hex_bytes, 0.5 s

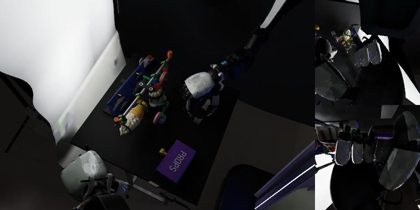R 158 793 471, 4 65 -75, 100 3 9, 42, tips 35 104 72, 37 38 78, 22 74 7, 37 72 -7, 50 71 -23. L -117 629 186, 37 82 44, -75 -1 66, 58, tips 22 -113 80, 22 -29 82, 19 -76 9, 34 -74 0, 49 -77 -18. Camera 832, 0 84 54, 100 0 0

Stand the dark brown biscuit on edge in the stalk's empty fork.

7786D674F89DAF1501FFF80080080080080080080080080080080080080080080080080080080080080054D800800800800800800800800800800800800800800800
